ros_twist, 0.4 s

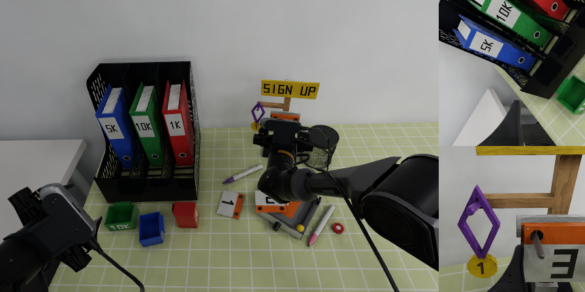R 509 -129 122, 96 -25 -16, -25 -97 4, 72. L 232 285 210, 84 -2 -54, -47 -52 -71, 69. Camera 23 24 591, 67 4 -74, 0 -100 -5

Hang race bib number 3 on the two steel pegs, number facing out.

right_twist: {linear: {x: 0.000, y: -0.001, z: -0.001}, angular: {x: 0.00, y: 0.00, z: 0.00}}
right_gripper: {position: 0.066}
left_twist: {linear: {x: 0.000, y: 0.000, z: 0.000}, angular: {x: 0.00, y: 0.00, z: 0.00}}
left_gripper: {position: 0.069}
